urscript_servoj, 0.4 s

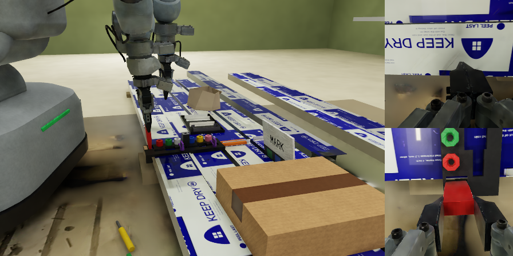R joints -5 83 -77 96 139 -6 73, 254 98 154, 4 3 -100, 26 -96 -2, 27. L joints -6 -25 79 -113 -145 15 -64, 293 284 197, -3 9 -100, 25 -96 -9, 0. Camera 379 -722 448, 1 94 -34, 100 -1 0
servoj([-0.0906, 1.4440, -1.3396, 1.6710, 2.4189, -0.1037, 1.2731]) # right
rq_move(186) # right
servoj([-0.1093, -0.4396, 1.3791, -1.9791, -2.5222, 0.2616, -1.1111]) # left
rq_move(255) # left

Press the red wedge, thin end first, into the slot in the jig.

servoj([-0.1018, 1.4738, -1.3550, 1.6371, 2.4089, -0.0943, 1.2865]) # right
rq_move(255) # right
